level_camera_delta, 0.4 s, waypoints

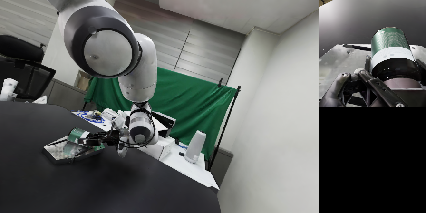R -265 296 601, -92 37 -8, -9 0 100, 64. Camera 349, 2 4 100, 93 -37 0

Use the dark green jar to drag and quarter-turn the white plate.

R500503499500499499466
